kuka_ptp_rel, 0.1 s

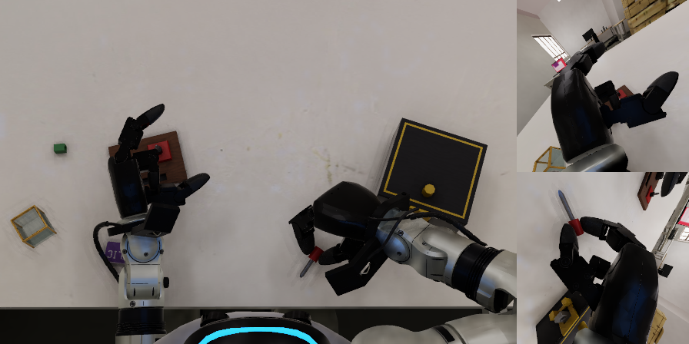R joints -37 -80 79 -26 0 -3 -2, 181 -95 32, -34 24 -91, 59 81 0, 13, tips 6 77 128, 4 97 125, -40 44 61. L joints 11 -2 -1 -8 17 -10 14, 320 94 114, 58 -81 -1, -71 -50 -49, 94, tips -11 -29 130, -12 -142 133, -41 -42 56. Camera 0 -15 874, 34 0 -94, -2 -100 -1

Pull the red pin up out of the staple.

R: PTP_REL {A1 0.34, A2 0.46, A3 0.18, A4 0.40, A5 -0.36, A6 0.09, A7 -0.46}
R: GRIP(0.0)
